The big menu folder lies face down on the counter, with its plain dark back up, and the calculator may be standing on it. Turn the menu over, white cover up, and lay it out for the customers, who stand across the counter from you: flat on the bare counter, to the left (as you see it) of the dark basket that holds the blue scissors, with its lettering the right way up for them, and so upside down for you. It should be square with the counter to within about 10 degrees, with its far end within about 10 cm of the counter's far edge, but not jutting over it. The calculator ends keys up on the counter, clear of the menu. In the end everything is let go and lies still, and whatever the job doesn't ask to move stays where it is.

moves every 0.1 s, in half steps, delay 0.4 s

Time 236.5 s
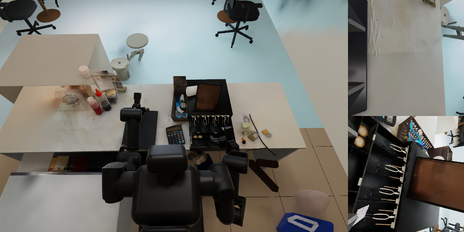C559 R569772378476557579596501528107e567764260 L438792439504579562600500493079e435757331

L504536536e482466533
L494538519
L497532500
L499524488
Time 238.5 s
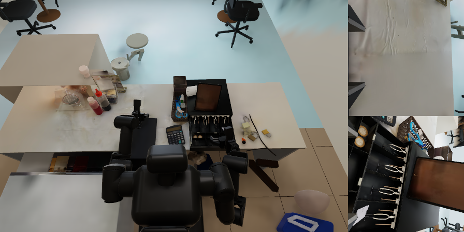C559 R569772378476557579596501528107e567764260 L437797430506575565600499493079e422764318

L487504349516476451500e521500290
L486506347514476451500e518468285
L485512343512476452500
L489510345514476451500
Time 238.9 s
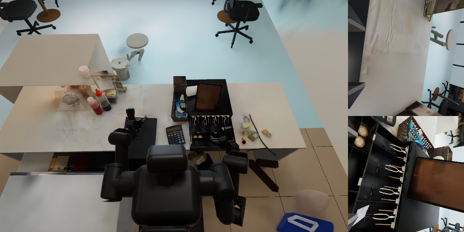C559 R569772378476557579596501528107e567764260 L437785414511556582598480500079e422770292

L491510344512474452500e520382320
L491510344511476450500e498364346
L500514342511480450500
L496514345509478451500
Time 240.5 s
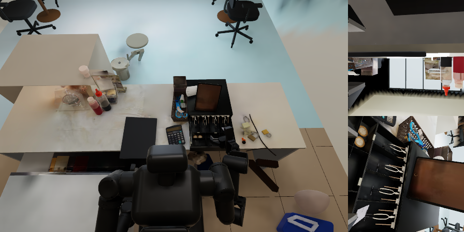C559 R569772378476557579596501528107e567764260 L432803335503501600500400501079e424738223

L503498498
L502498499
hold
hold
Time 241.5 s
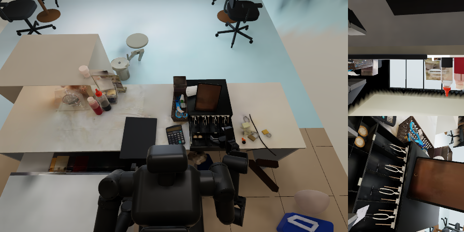C559 R569772378476557579596501528107e567764260 L432804336503500600500400500062e421741225

L511498559
L505498551
L503498532e478518528
L503498518e474512522
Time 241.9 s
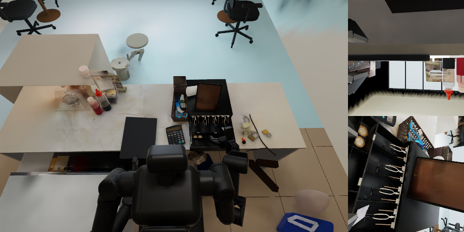C559 R569772378476557579596501528107e567764260 L432804348503501600500400501048e417747231

L506500508
L505500504
hold
hold
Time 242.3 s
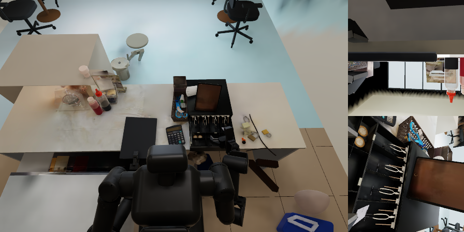C559 R569772378476557579596501528107e567764260 L433804356502500600500400500048e415752236

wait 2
L500500500500500500460
L500500500500500500460
L500500500500500500464
L500500500500500500483
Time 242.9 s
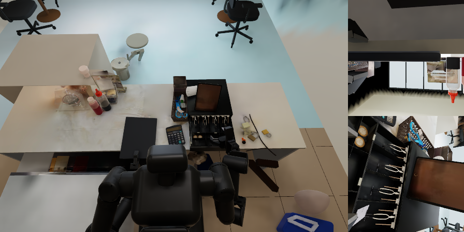C559 R569772378476557579596501528107e567764260 L434804357503500600500400500048e414752237

L500500500500500500489
L500500500500500500489
L500500500500500500489
hold
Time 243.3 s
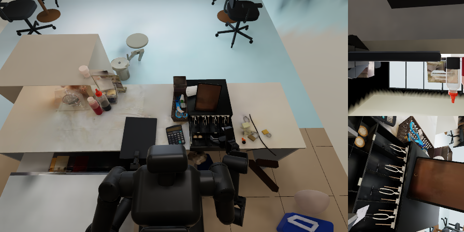C559 R569772378476557579596501528107e567764260 L434804357503500600500400500012e414752237

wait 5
L500490500502500499490
L500480500504500499490
L500460500e478488496
L497446500506500501490e474482492
L503452500506500501490
L502466499
L502480499
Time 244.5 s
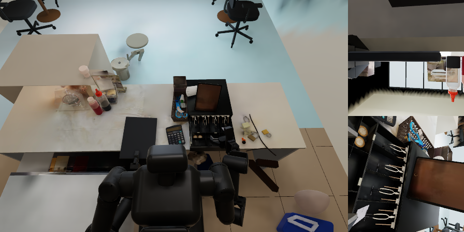C559 R569772378476557579596501528107e567764260 L433802357503499600499400499012e413751237

L502490499
L500496500
L500494500
L500494500
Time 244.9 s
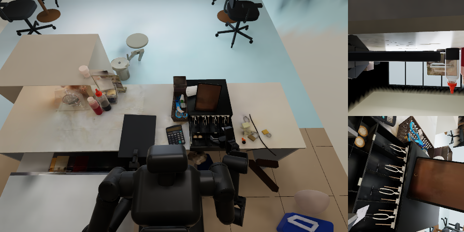C559 R569772378476557579596501528107e567764260 L434795357502497600500400497012e411749235

L500494500
L500496500
L500496500
L498496501
L498496501
L500496500
L500496500
L500496500
L500480503509500499490
L500464503516500498490
L501430504532500499490
L502402506543500498490
L502378513551498503490
L503366518556496506490
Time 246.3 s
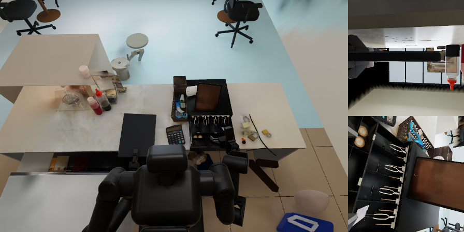C559 R569772378476557579596501528107e567764260 L434792357502493600500400494012e411749235

L503364525558488515490
L505368528556480523490
L508382531549470534490e534556564
L509394533544462540490e531556577
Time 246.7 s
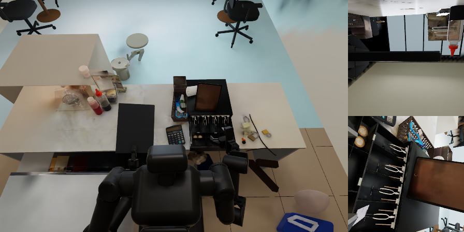C559 R569772378476557579596501528107e567764260 L434771358502462593501407462012e412751237

L513412535535456541490
L510426535530448542490
L506442535524442540490
L504448536518440539490e542532586
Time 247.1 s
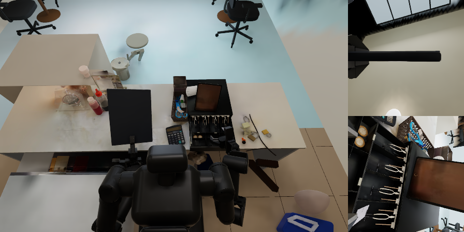C559 R569772378476557579596501528107e567764260 L436745363501431572529431434012e420760247

L503458535514438539490e532524583
L507464534514440539490
L501476536509436536490
L502478533504436536490e487508557
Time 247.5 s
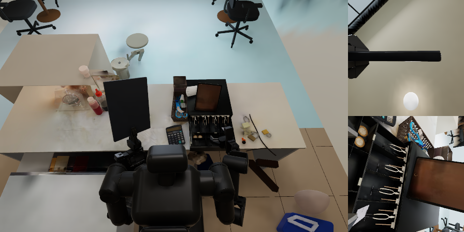C559 R569772378476557579596501528107e567764260 L438731370500418558572460443012e432769262

L501486532500436537490e479504532
L501490532498436538490
L498494531495436538490
L495496528493436537490e489498485
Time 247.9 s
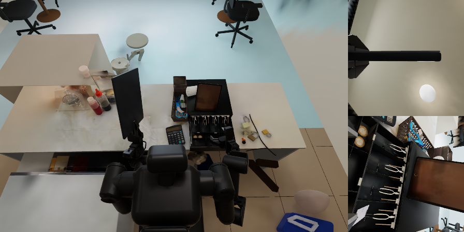C559 R569772378476557579596501528107e567764260 L441724375500415552596486476012e436772275

L499504526489438540490e486496473
L503508525488442541490
L506516525483444542490
L503522525479444542490e498494467
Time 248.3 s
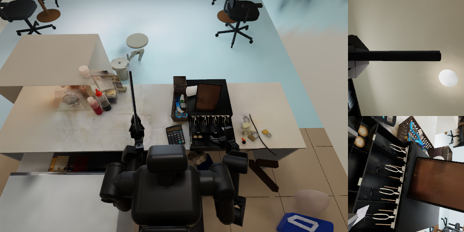C559 R569772378476557579596501528107e567764260 L443723384500417555594518528012e434772278

L506532523474450543490e494494465
L512538523470456544490
L512552526462462543490
L509560526458466540490e497494475
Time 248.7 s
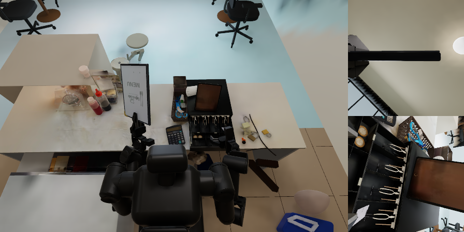C559 R569772378476557579596501528107e567764260 L444727390500424565563551559012e434772272

L508578521449476535490e481494477
L512588521440486526490
L509588513442494515490
L504580509447496506490e468498501
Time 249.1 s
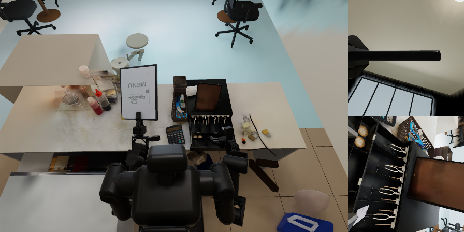C559 R569772378476557579596501528107e567764260 L445737397499444583520581555012e435770266

L501556504464498501490e454502511
L510528503480502500490
L505508504490500500490
Le487500507
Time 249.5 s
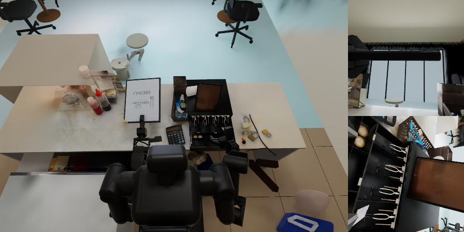C559 R569772378476557579596501528107e567764260 L446757401497485599501599515012e433769262

L498492501e486500505
L503494500
L501494502
L500494500
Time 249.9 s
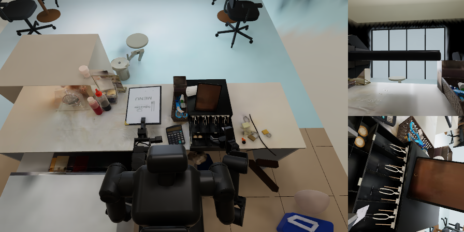C559 R569772378476557579596501528107e567764260 L447764401497501600500600499011e428769264

L500494500
L498494501
L498496501
L498496501
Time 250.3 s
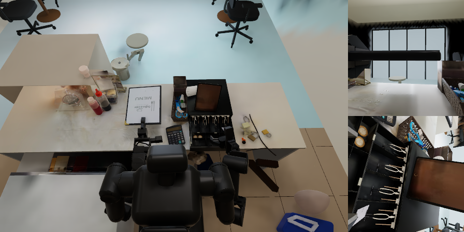C559 R569772378476557579596501528107e567764260 L447764401497501600500600499011e426770265

L500496500
L500496500
L498496501
L499504513
L499512523497500500490
L499532550490502500490e470510561
L497546574486502501490e463512586
L498554590484502502490
L502558595483500500490
L499552580486500501490e486498589
L497544564490500500490e476494576
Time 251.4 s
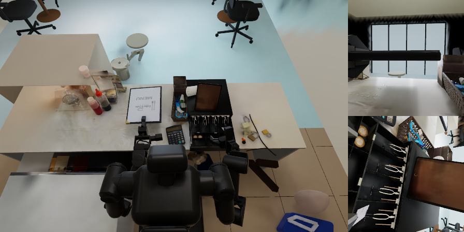C559 R569772378476557579596501528107e567764260 L447770408497507600501600493011e424771272

L499532540
L504522522
L501516512
L502508506e482494516
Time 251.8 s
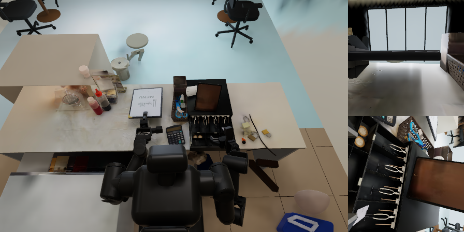C559 R569772378476557579596501528107e567764260 L447783424498520598501598480011e422772289

Le479494512
L502494503
L501496502
L497496502
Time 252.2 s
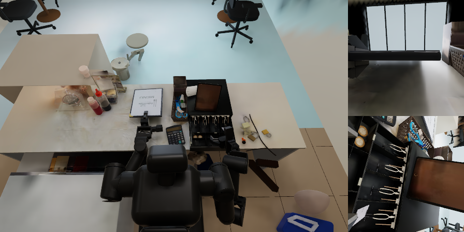C559 R569772378476557579596501528107e567764260 L447789428498521598501598479011e421771294

hold
hold
hold
hold
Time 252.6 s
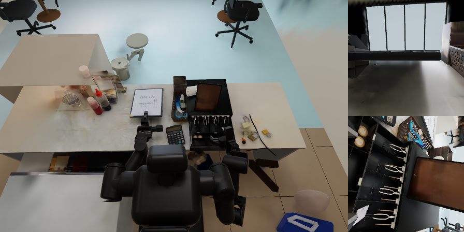C559 R569772378476557579596501528107e567764260 L447789429498521598500598479011e419771295

L498498501500500500535
L498500501498500501535
L500508500490500500528
L502516499482500498509
L502520496477500499500e478492521
L502524496473500500500e475490528
L505524496471502501500
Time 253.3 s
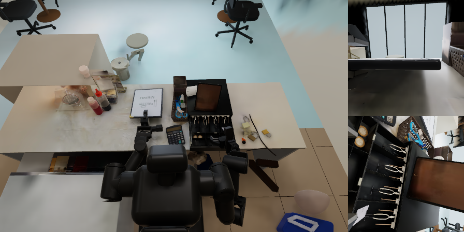C559 R569772378476557579596501528107e567764260 L447789429498522598500598478040e418770296

L506522498470500499500
L501520492474500499500
L502516486480500500500
L503512473487500499500
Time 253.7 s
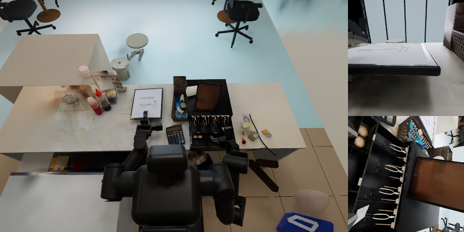C559 R569772378476557579596501528107e567764260 L446794428498540592501592460045e415769299

L504504465
L504504455e476500470
L504502450e477498468
L506480444506502501500
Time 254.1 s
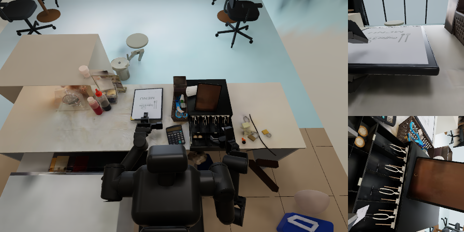C559 R569772378476557579596501528107e567764260 L446797426498554584501584446045e414768302

L505462435513502501500
L506446426516502498500
L506436426517502500500
L506452444513500501500
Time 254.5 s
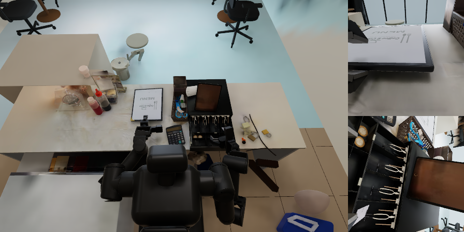C559 R569772378476557579596501528107e567764260 L446795418498554584501584446045e411768296

L505474459507500500500
L504492478
L503504490
L502506496
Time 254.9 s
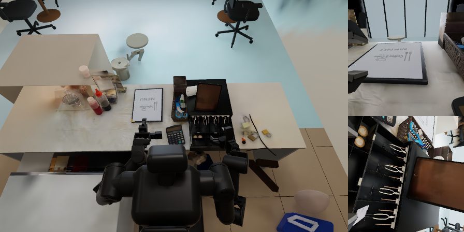C559 R569772378476557579596501528107e567764260 L447782406498542591500591458045e406767285

L502506496
L502506496
L502506496
L500504497
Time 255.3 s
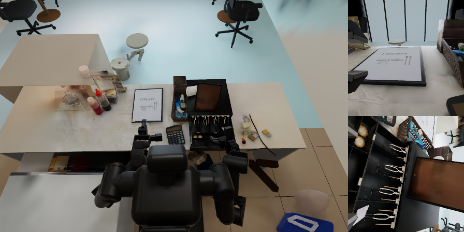C559 R569772378476557579596501528107e567764260 L447780402498539592500592461045e405767282

hold
hold
hold
hold
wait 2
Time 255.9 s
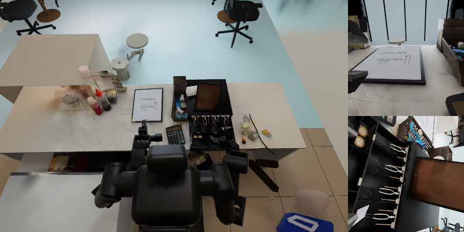C559 R569772378476557579596501528107e567764260 L447780402498540592500592460045e405767282

hold
hold
hold
hold
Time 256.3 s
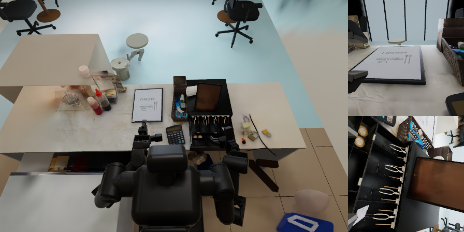C559 R569772378476557579596501528107e567764260 L447780402498540592500592460045e405767282

hold
hold
hold
hold
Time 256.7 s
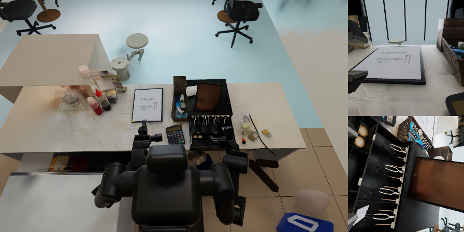C559 R569772378476557579596501528107e567764260 L447780402498540592500592460045e405767282

done
